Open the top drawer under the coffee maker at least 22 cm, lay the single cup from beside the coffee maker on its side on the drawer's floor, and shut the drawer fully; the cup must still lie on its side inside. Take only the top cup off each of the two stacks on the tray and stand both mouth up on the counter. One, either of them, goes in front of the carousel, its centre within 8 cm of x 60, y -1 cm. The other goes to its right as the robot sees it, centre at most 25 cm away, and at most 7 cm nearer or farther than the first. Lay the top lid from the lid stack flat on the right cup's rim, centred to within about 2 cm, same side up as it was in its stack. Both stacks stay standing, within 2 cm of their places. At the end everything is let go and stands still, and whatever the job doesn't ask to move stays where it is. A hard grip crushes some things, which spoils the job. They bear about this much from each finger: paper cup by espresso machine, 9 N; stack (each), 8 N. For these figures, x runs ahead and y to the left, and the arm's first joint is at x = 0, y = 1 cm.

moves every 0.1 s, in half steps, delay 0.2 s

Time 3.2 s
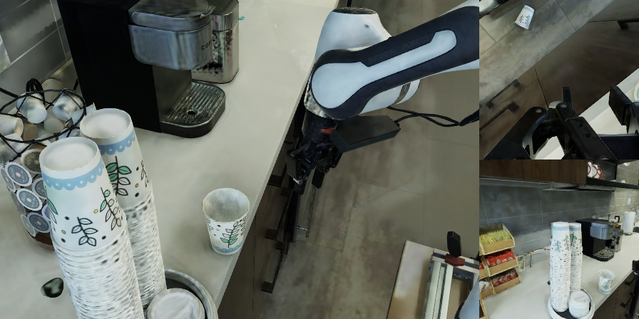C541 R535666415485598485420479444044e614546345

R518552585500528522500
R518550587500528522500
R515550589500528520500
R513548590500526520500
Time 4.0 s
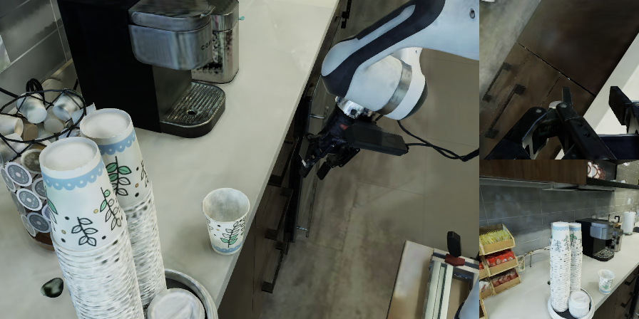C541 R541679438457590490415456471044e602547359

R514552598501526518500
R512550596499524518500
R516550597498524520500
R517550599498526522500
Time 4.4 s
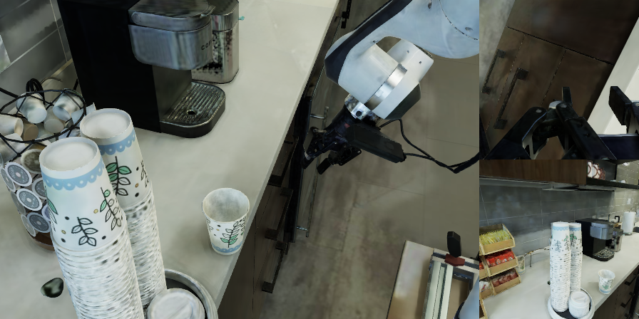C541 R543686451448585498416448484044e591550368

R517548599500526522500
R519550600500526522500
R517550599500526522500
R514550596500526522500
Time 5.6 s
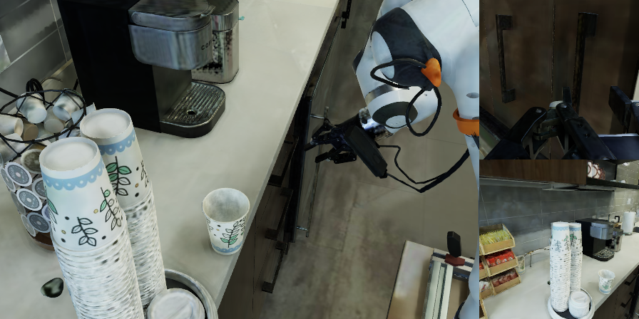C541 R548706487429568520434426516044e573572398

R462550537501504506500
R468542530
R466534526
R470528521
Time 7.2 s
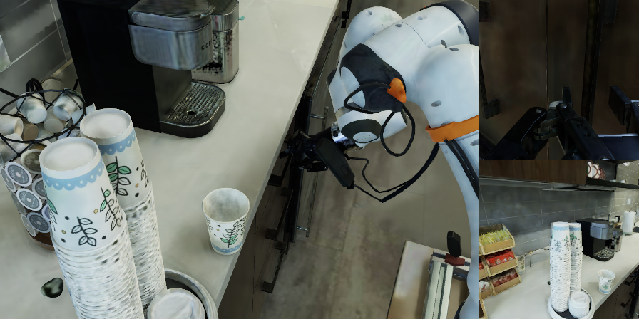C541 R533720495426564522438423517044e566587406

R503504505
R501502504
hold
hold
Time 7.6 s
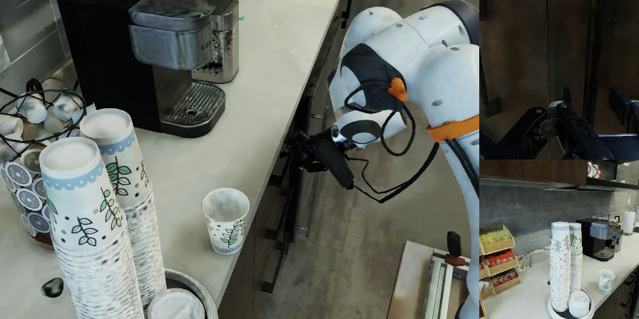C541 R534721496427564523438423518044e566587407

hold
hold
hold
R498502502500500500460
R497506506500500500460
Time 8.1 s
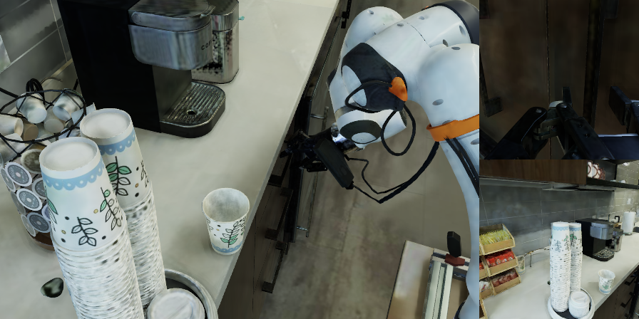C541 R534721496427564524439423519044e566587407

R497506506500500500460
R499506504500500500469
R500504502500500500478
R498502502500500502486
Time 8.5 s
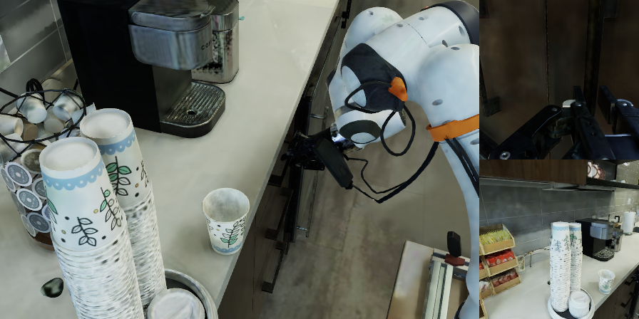C541 R533721497427564524438423518018e566588407

R521502496500500502486
R543502488500500502486
R571502479
R599502470
R610502466
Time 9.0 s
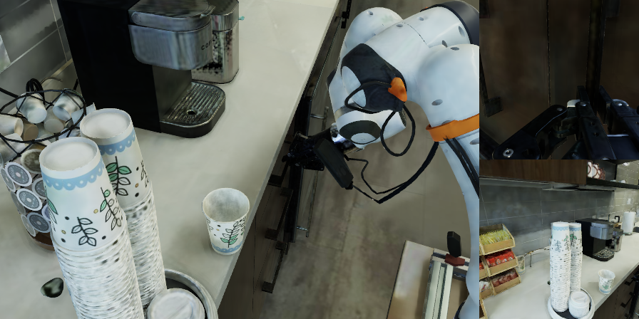C541 R534721497427564524439423519014e567588407

R628502462
R636502459
R630502460
R630502460
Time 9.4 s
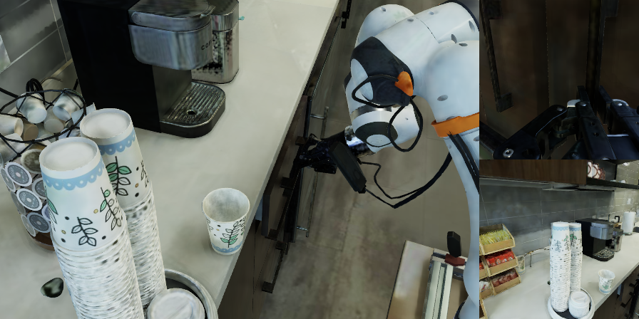C541 R543721494425562524441422519014e571586408

R630502462499500494490
R621502464499500494490
R623502463
R627502464
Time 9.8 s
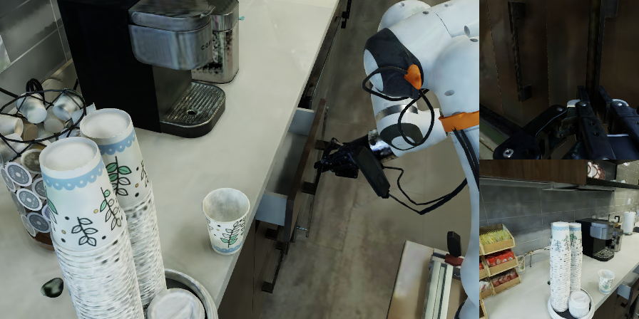C541 R557721489425562524441422519014e576584410

R621502464
R625502463
R623502465
R617502466
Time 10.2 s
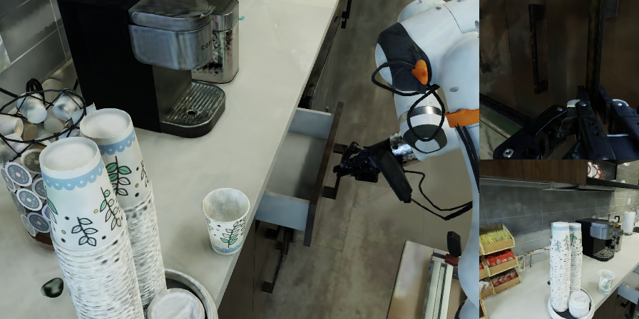C541 R569721485425562523441422519014e581583411

R595502474
R584502478
R573502480
R567502482
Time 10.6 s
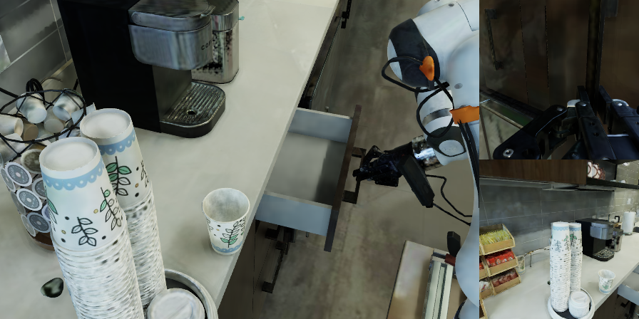C541 R581721481425562523441422519014e586582412

R564502484
R560500485
R558500485
R556500486
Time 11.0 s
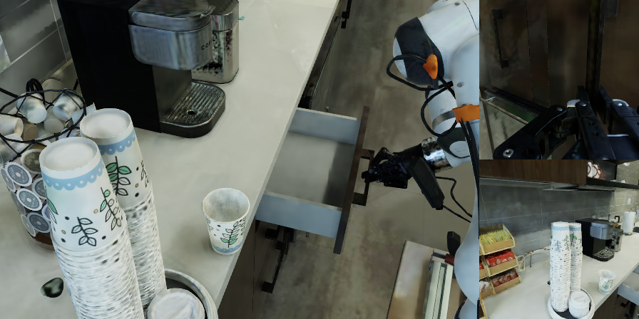C541 R586721480425562524441422519014e588582412

R556500486
R554500486
R549500487
R545500490
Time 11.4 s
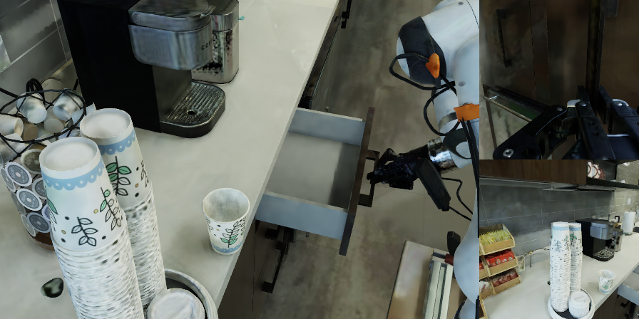C541 R590721479426563524440422519014e589582413

R538500491
R534500492
R532500494
R532500494
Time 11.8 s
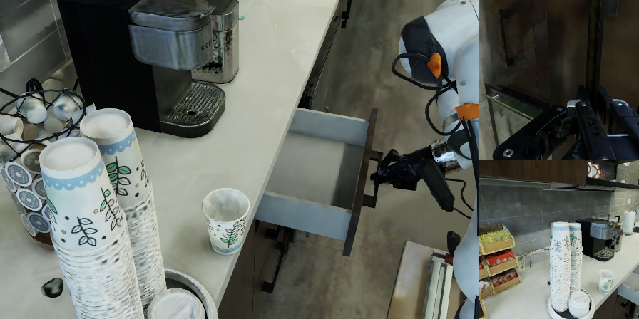C541 R592721478426563524440422519014e590582413

R532500494
R532500494
R532500494
R540494492501498496540
R549486489501498496540
R570450477496498497540
R574414465492498498540
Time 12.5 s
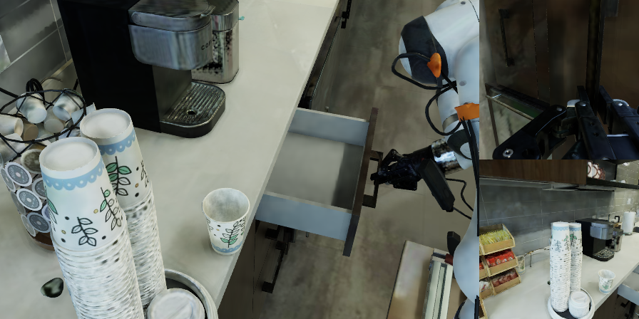C541 R593721478426563524440422519020e591582413

R542370461481500502540
R502334458472502509540
R477360461478502510536
R454356454473504511527
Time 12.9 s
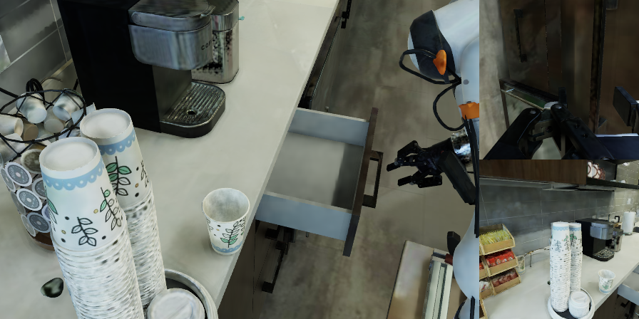C541 R604714477429567521437426523057e593578410

R444358442466504510517
R429360425455504510508
R439390435466504508500
R429390425464506509500
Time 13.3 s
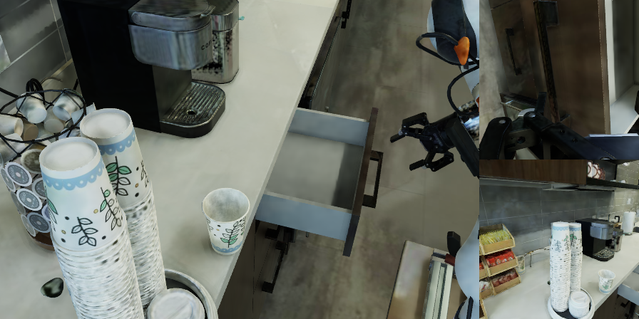C541 R600695475428568514439428534088e594566399

R427416417464506509500
R420432409462506509500
R416442408462506509500
R436458422470504506500
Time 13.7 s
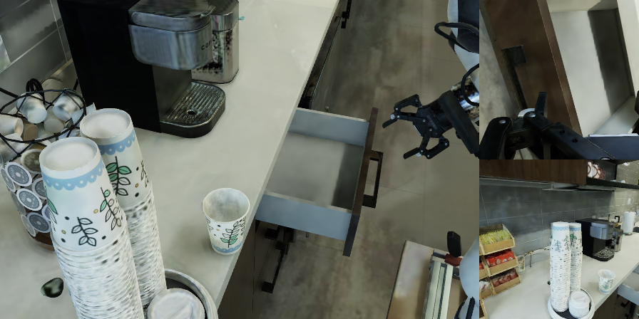C541 R591682469426567504442433546088e595557388

R438470423471504504500
R436478422471504503500
R427484417469504504500
R439486427475504503500
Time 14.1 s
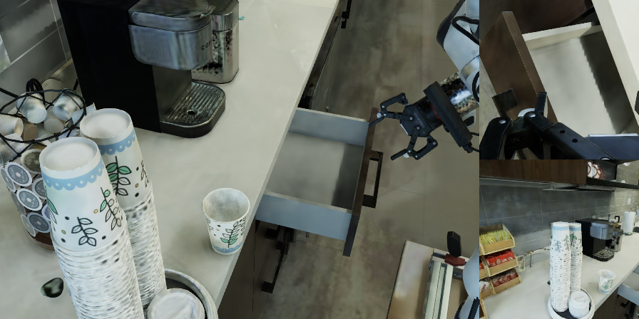C541 R580677461424565496445439557088e597553381

R435486426473504503500
R431486424471504503500
R422484418469504502500
R438484429475502501500
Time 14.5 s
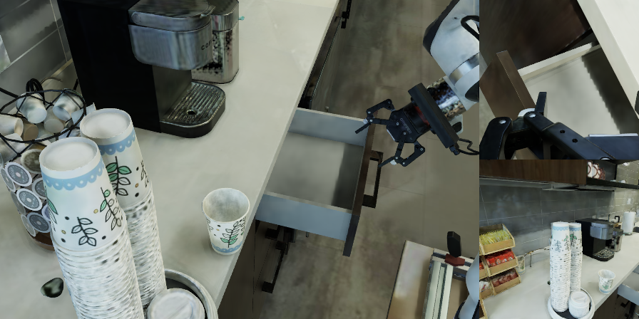C541 R571676453423563490447445565088e597552377

R437484427475502501500
R435484424473504503500
R426484418469504504500
R440486429473504503500
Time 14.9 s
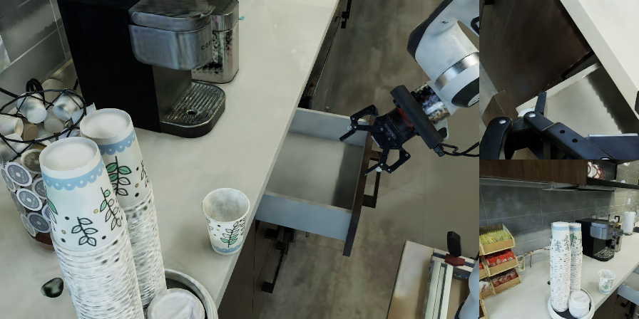C541 R561676446422561484448452571088e597550374

R436484431473504503500
R430484431473506505500
R421482426469508504500
R435484436475506505500
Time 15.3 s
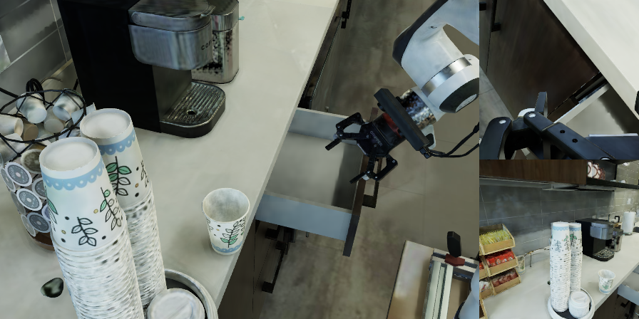C541 R552675438422558477449461577088e597550372

R433484434473506505500
R432482432471508504500
R423482424469508504500
R437482435473506505500
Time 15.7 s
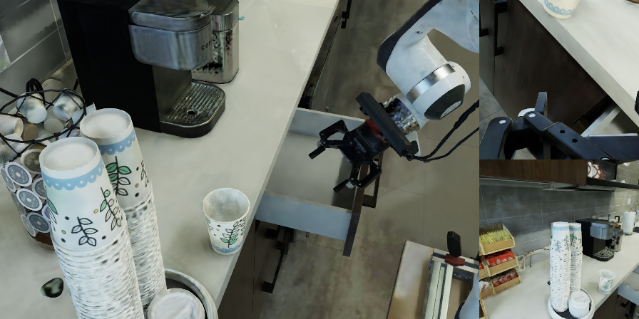C541 R542675431421554472451469581088e596549370

R436482433473506505500
R434480432471506504500
R429480427468506506500
R440480433473504505500
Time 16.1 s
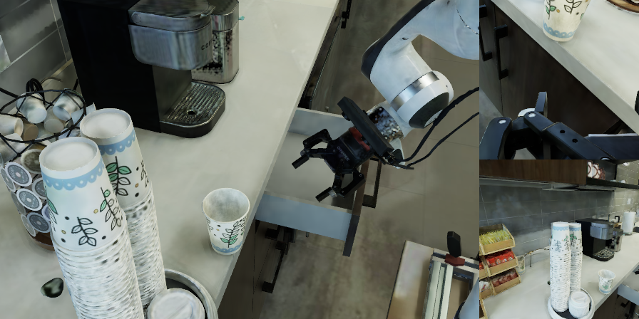C541 R532675424419550468453478585088e594549369

R445480438473504505500
R453480446475504505500
R459480449476504506500
R464482452478502506500
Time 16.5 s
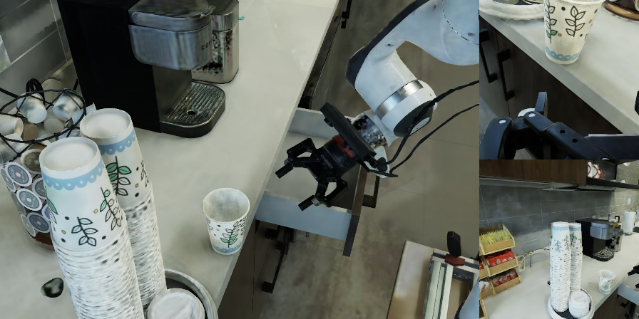C541 R523674418418546465455487588088e592549369

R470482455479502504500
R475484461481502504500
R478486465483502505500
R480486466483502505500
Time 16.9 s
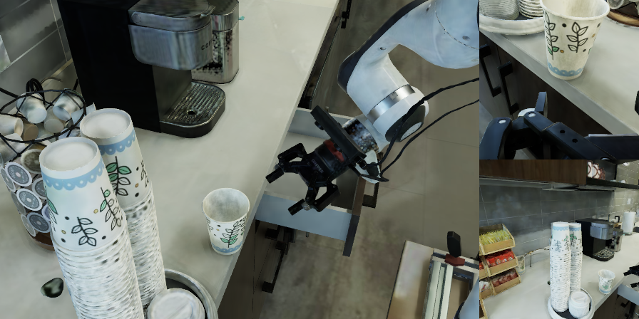C541 R518673414418543463456492589088e591549368

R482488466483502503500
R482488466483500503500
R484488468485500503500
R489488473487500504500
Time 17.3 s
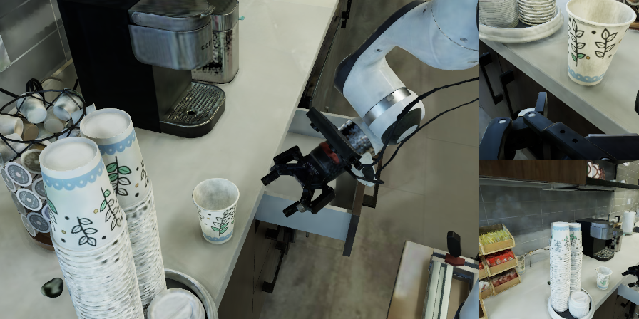C541 R515673412417542463457494590088e590549368

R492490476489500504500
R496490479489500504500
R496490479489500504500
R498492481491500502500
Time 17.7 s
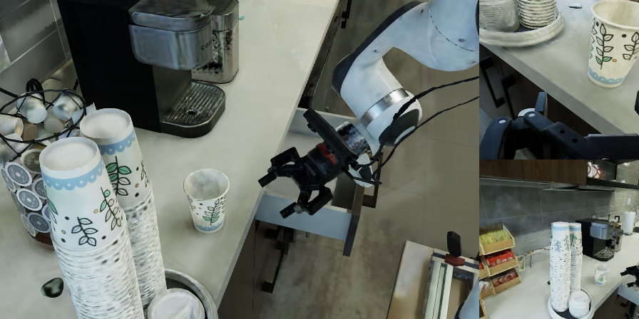C541 R514672411417541462457496590088e590549368

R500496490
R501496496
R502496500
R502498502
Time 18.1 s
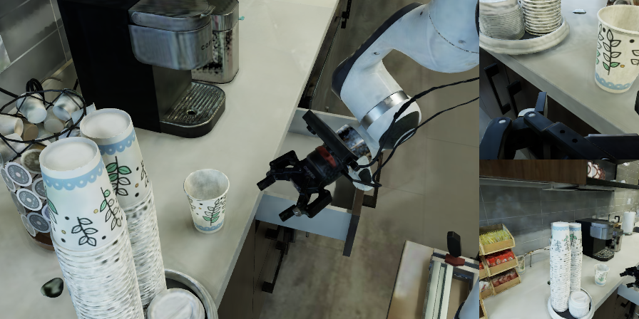C541 R513672408417538460457499590088e590549368

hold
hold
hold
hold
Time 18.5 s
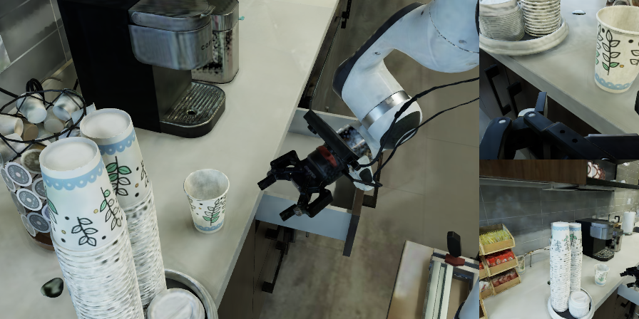C541 R514672408416538460457499590088e590550368

R478502518
R454506538
R441508550
R427520553
R414530553
R420534544
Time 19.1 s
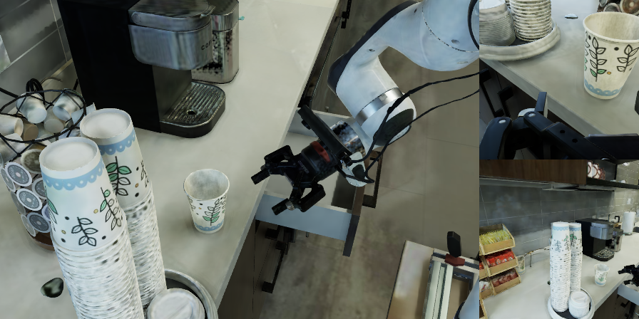C541 R509670412415537462459498591088e587550369

R417542521
R419546499
R423546485
R443538487
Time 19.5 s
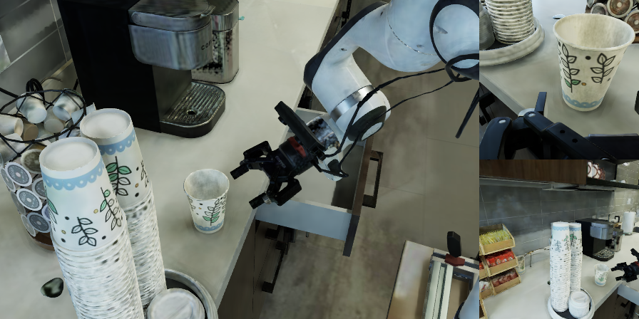C541 R498673417415537462458498591088e579554373

R453536491
R460532496
R462532497
R464532495505500497500
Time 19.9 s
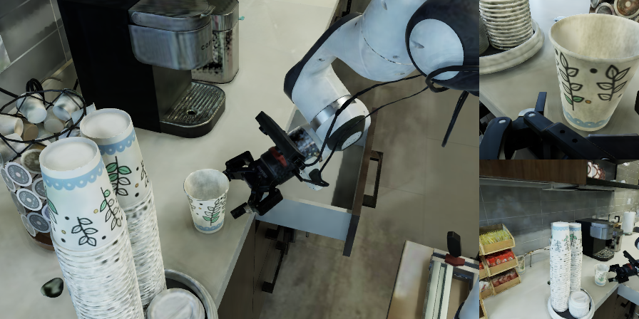C541 R489676413416536460457500590088e573557374

R468530496505500495500
R472530497505500495500
R476528499505498497500
R476526499505498497500
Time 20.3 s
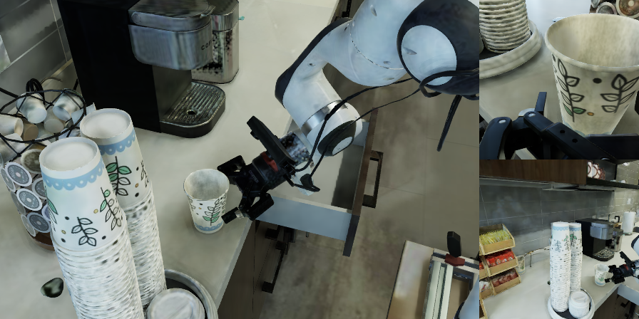C541 R485678412416536460457501590088e571558374

R478528500505500497500
R480526500507500497500
R485524501507500497500
R489522504507498497500
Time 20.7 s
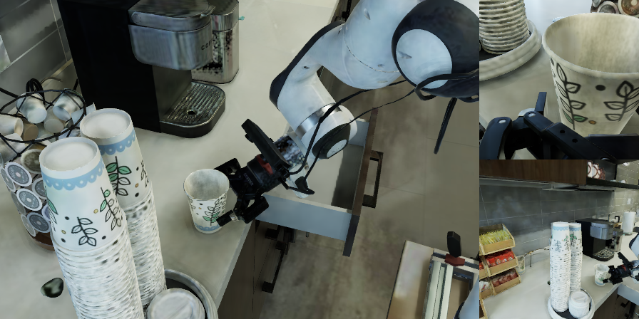C541 R483679411416536460457501590088e569559374

R491520504507498497500
R493520507507498497500
R493520505507498497500
R495518503507498497500
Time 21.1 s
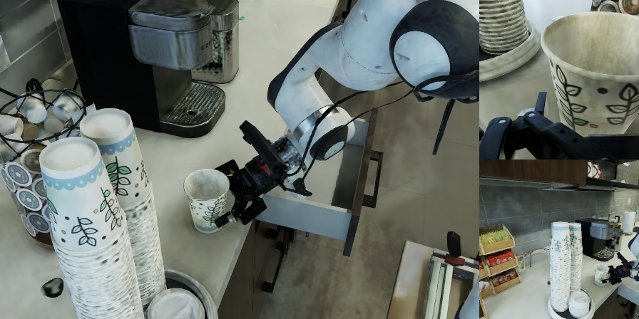C541 R482680411416536460457501590088e568559375

R497512504
R499506504
R501500504
R501498504
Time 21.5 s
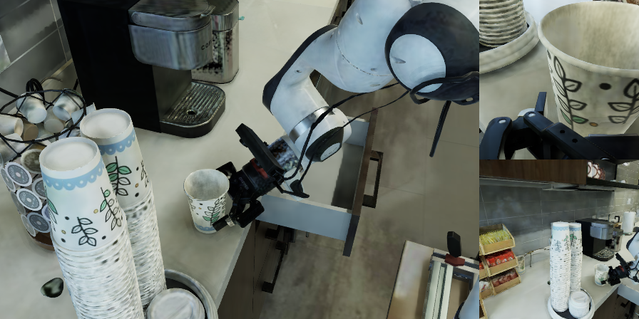C541 R481682411417538460456499590088e567560375

R504496503
hold
hold
R501496496
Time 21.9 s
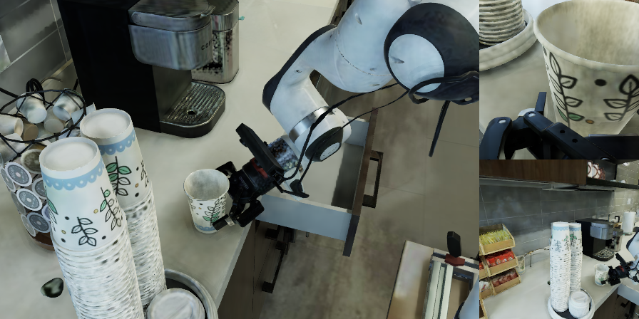C541 R481682411417538460457499590088e567560375

R501498496
R501498496
R500496498
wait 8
R500498498498500500487
R502498498498500500487
R502500498498500500489
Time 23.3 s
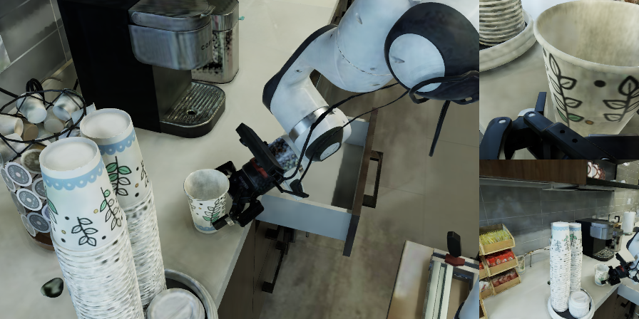C541 R481682411416538460457498590087e567560375

hold
hold
hold
hold
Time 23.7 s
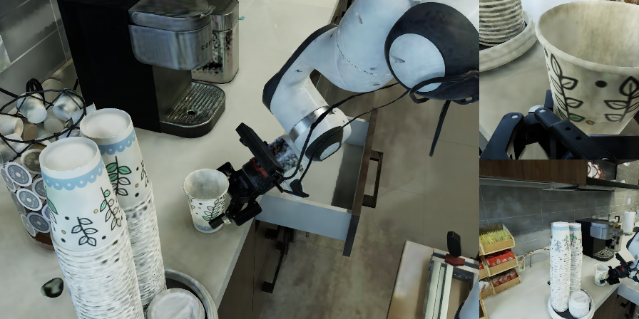C541 R481682411416538460457499590074e568560375

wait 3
R500450498
R500400498
R502404498
R504426499
R508464500
